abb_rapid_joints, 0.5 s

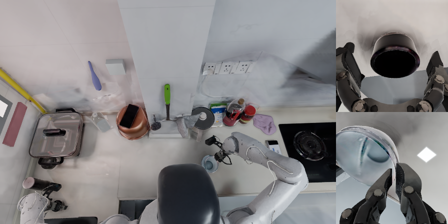R joints 32 -40 -58 -96 27 -7 52, 355 -276 78, -15 25 -96, 49 -82 -29, 5. L joints 151 -7 -111 -58 20 -43 -29, 125 725 18, 0 0 -100, -20 -98 0, 99. Camera 76 33 1307, 46 -1 -89, -4 -100 -1
T_ROB_R: MoveAbsJ [31.9,-39.6,-57.9,-96.0,27.4,-7.0,51.9], vmax, fine, tool0;
T_ROB_R: g_MoveTo 4.9;
T_ROB_L: MoveAbsJ [150.5,-6.7,-110.7,-57.8,19.8,-42.9,-28.9], vmax, fine, tool0;
T_ROB_L: g_MoveTo 99.4;

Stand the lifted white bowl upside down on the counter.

T_ROB_R: MoveAbsJ [38.9,-37.0,-57.6,-99.5,28.9,-5.9,57.0], vmax, fine, tool0;
T_ROB_R: g_MoveTo 0.0;
T_ROB_L: MoveAbsJ [154.7,-18.8,-138.2,-67.5,23.2,-47.2,-51.2], vmax, fine, tool0;
T_ROB_L: g_MoveTo 99.7;
